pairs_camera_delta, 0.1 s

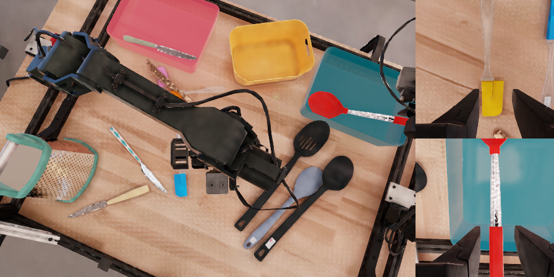R 423 -68 567, 0 17 99, 33 -93 16, 24. L 15 39 608, -1 17 99, -100 3 -2, 24. Camera 700, 0 -17 -99

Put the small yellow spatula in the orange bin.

R: grip=+1 | L: position x=-1 y=+2 z=+2 rotation rx=-0.2 ry=-0.1 rz=-0.3 grip=+1
